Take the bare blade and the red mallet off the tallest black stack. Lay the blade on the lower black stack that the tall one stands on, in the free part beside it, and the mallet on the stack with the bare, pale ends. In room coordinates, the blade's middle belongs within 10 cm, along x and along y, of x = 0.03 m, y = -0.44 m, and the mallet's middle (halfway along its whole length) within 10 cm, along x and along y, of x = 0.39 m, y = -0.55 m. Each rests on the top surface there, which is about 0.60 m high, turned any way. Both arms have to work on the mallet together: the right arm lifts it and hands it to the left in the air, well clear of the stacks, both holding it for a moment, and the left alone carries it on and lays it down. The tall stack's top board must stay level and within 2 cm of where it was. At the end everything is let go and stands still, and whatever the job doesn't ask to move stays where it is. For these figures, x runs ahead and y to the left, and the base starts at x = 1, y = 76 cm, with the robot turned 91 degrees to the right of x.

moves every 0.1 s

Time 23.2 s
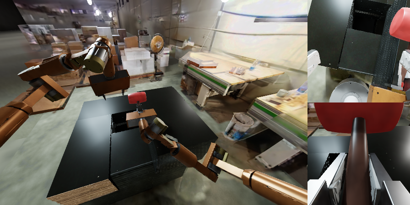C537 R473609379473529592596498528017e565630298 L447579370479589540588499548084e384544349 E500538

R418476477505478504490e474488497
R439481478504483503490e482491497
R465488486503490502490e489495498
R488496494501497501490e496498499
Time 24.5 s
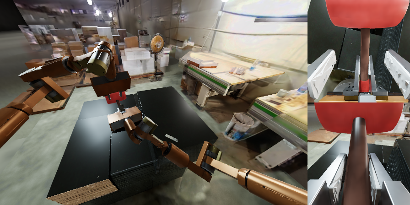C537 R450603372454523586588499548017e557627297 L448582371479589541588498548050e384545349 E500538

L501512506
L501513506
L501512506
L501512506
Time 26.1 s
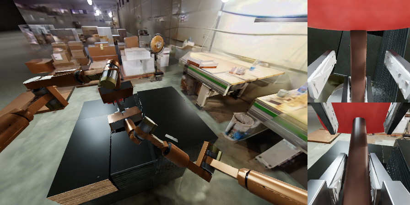C537 R450603372454523586588499548017e557627297 L448597378479589541588498548050e381554349 E500538

L499505501
L499504502
L499504502
L499504502
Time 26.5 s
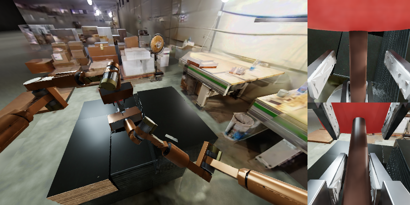C537 R450603372454523586588499548017e557627297 L447599379479589541588498548050e381555349 E500538

L498504502
L499502501
L500502501
L499504501
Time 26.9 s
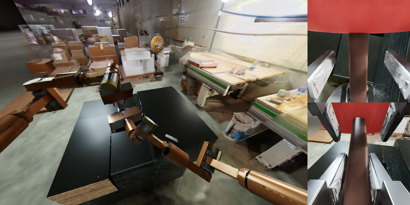C537 R450603372454523586588499548017e557627297 L447600380479589541588498548050e380555349 E500538

L499504501
L499504502
L499504502
L499503501
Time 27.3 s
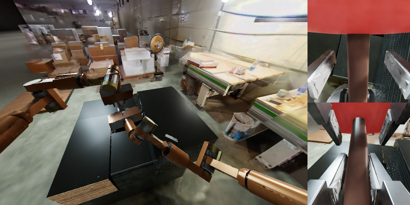C537 R450603372454523586588499548017e557627297 L446602380479589541588498548050e380556348 E500538

L499501500499500500460
L500500500500500499460
L500500500500500500471
L500500500500500500483
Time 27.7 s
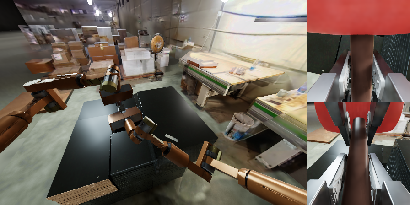C537 R450603372454523586588499547017e557627297 L446602381479589540588499548017e379557348 E500538

L500500500500500500483
L500500501500500500483
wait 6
R500500500500500500539
R500500500500500500540
R500501499500500500527
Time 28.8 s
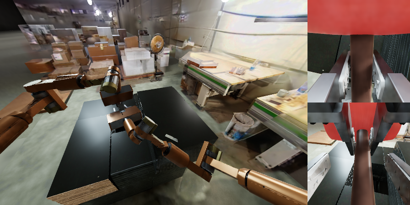C537 R450601372453521586588500548055e557627297 L446604380480590539588499548017e379557348 E500538

R501503500
hold
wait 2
R502496497
R504491493
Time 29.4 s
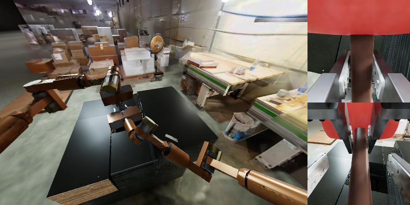C537 R450601372453521586588500548056e557627297 L446604380479590539588499548017e379557348 E500538

R504489492
R503493495e503496509
R503493495e504495511
R504490493
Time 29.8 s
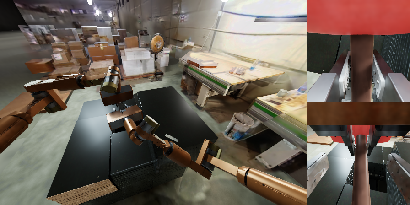C537 R452596368453521586588501548056e557625299 L446604380479590539588499548017e379557348 E500538

R504489492
R504490492
R504490492
R504489492e500496506
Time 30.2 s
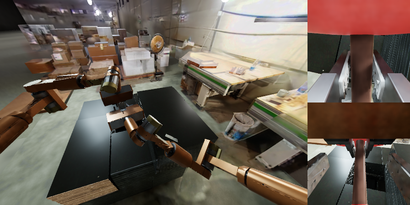C537 R454593365454521586588500547056e557625299 L446604380479590539588499548017e379557348 E500538

R504491493e501496507
R504491494
R504490493
R504489492
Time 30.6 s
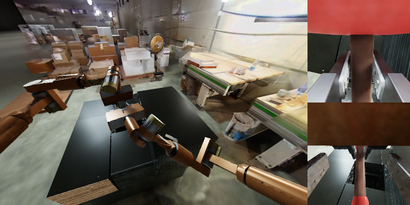C537 R456588362453521586588500548056e556624301 L446604380479590539588499548017e379557348 E500538

R503492494
R501497498
hold
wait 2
R508502507499501500500e505501502
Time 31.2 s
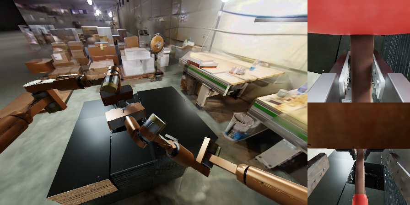C537 R457586361453521586588501548056e557624301 L446604380479590539588499548017e379557348 E500538

R530507528496503500500e516506505
R559512552493507500500e532512508
R590516569492510501500e546516509
R619517577492513502500e561519508
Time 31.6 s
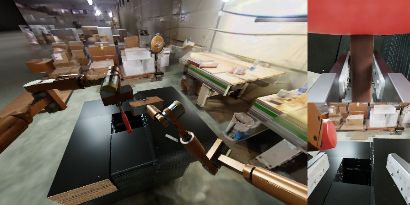C537 R485590382463530588593506537056e570628302 L444603378479590539588499548017e377556346 E500538

R642514575494515502500e570518505
R659508565497515501500e577516500
R666499549500515500500e581512496
R664489532502515498500e580506492
